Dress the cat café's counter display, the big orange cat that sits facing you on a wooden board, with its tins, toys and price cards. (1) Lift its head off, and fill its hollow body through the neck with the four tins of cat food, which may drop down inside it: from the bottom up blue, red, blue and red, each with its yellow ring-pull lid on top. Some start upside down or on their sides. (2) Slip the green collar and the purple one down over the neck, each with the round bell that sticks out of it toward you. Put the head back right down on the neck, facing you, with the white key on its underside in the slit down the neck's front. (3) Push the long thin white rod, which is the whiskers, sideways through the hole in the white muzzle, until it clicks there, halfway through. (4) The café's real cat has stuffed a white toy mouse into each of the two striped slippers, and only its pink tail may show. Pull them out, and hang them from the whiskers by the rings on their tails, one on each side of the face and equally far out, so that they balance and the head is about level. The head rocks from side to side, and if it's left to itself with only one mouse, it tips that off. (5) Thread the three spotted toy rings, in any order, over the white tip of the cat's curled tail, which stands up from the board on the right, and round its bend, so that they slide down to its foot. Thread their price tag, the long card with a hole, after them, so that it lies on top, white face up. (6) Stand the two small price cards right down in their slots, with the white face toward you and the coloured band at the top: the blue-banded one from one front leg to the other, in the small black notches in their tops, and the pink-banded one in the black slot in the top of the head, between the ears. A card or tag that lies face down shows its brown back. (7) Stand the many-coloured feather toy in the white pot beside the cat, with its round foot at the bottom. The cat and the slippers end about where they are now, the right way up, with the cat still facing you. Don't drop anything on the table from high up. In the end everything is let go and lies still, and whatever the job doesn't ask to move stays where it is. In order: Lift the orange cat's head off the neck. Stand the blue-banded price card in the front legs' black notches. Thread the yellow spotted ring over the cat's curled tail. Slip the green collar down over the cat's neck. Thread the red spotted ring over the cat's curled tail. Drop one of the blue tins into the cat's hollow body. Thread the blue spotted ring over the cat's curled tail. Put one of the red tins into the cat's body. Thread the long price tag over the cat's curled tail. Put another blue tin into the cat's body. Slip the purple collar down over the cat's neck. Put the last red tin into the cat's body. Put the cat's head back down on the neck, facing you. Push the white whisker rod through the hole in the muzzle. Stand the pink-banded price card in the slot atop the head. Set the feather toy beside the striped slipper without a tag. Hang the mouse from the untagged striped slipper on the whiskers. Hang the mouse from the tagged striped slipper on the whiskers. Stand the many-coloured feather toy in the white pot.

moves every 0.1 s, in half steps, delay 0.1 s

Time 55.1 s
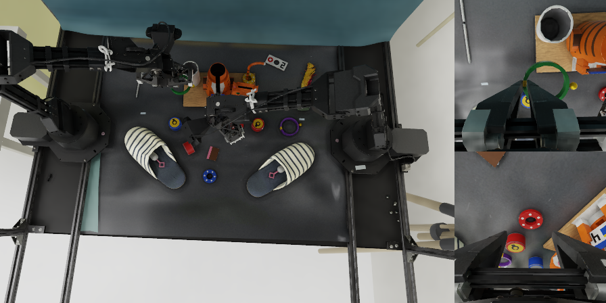C576 R506718326522597513456498590062 L461699354501597523599502487004

R506506507 L550464518500544494496
R505506505 L550466518500544494496
L552466517500544492496
L553464519502544491496
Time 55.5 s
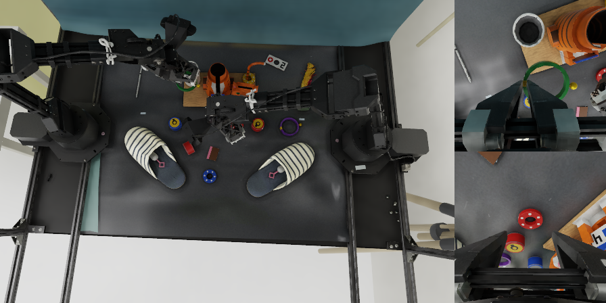C576 R506719327523596513456498590062 L466695357508598520592501460004

L552464517502544491496
L553466519502544493496
L555466519500544492496
L555466521500544492496
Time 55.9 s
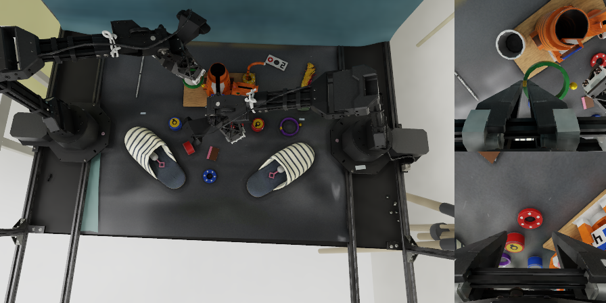C576 R507719327523596513456498590062 L473692359513598517577501436004

L553468519500544492496
L551470520502544493496
L553466519502544491496
L553468519500542492496
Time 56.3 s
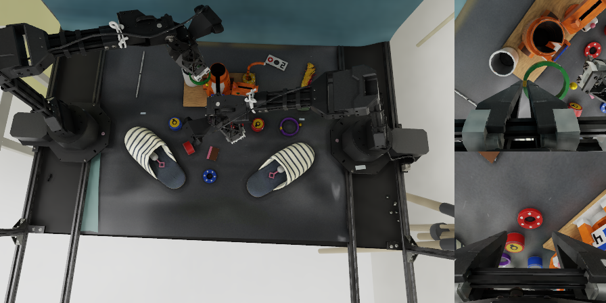C576 R507719327523596513456498590062 L480689362518598511553500415004

L553468519500544492496
L553468519502544491496
L553470519502544491496
L553474519500542492496
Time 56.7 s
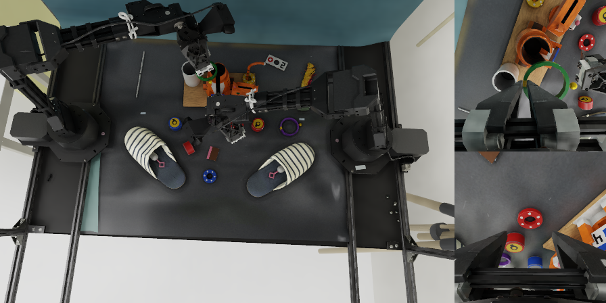C576 R507719327523596513456498590062 L486688365520598505530499405004

L553474519500542492496
L551480520502544491496
L544484519502540491496
L537482513502528491496
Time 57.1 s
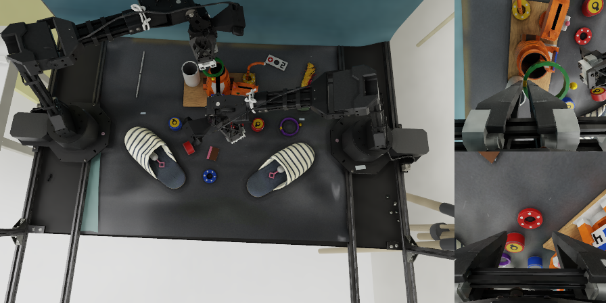C576 R507719327523596513456498590062 L492689369521598498502498400004

L525486508502514491496
L518492504502506491496
L516494504502502491496
L514496505502502491496
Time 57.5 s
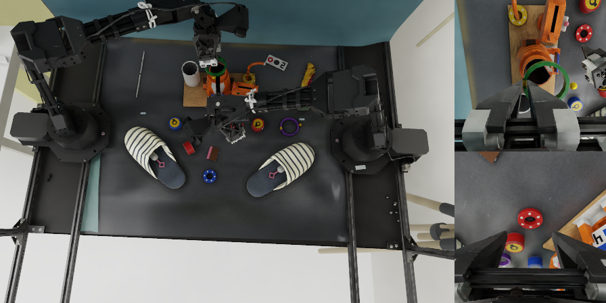C576 R507719327523596513456498590062 L493690370521598498498498400004

L509500504502500493496
L509500504502500493496
L509498502500502494496
L511492501500502494496
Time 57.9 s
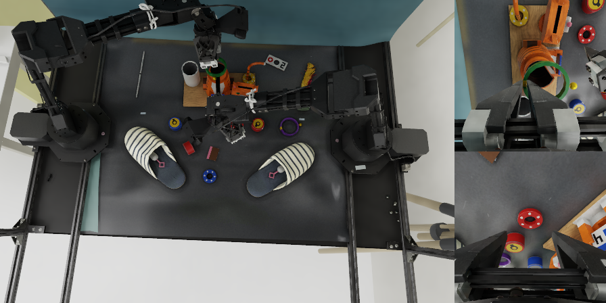C576 R507719327523596513456498590062 L493692370522598498498498400004

L510486499502502493496
L510484499502500493496
L510484499502502493496
L510484499502502493496
